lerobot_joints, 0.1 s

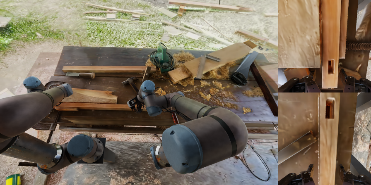R joints 107 -91 140 -143 -79 -70, 295 -6 39, 1 21 -98, -100 3 0, 61. L joints 116 -83 132 -144 -80 -61, 312 642 38, 1 20 -98, -100 4 0, 62. Camera -109 -12 970, 50 -1 -87, 0 -100 1
{"right_j1.pos": 106.9, "right_j2.pos": -91.1, "right_j3.pos": 140.4, "right_j4.pos": -142.9, "right_j5.pos": -79.0, "right_j6.pos": -70.4, "right_grip.pos": 69, "left_j1.pos": 116.0, "left_j2.pos": -83.1, "left_j3.pos": 131.8, "left_j4.pos": -143.9, "left_j5.pos": -79.9, "left_j6.pos": -60.8, "left_grip.pos": 70}

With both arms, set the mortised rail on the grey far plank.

{"right_j1.pos": 107.0, "right_j2.pos": -91.2, "right_j3.pos": 140.3, "right_j4.pos": -142.9, "right_j5.pos": -79.0, "right_j6.pos": -69.8, "right_grip.pos": 24, "left_j1.pos": 116.0, "left_j2.pos": -83.2, "left_j3.pos": 132.0, "left_j4.pos": -143.9, "left_j5.pos": -79.9, "left_j6.pos": -60.9, "left_grip.pos": 25}
